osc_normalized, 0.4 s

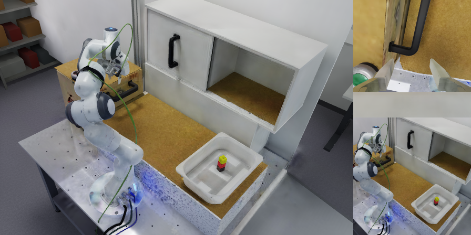R 244 350 288, 2 7 -100, 23 -97 -6, 64. Camera -627 -897 1269, 58 50 -65, 68 -73 5

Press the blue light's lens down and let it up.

[-0.286, 0.640, 0.097, 0.012, -0.005, 0.100, -0.61]
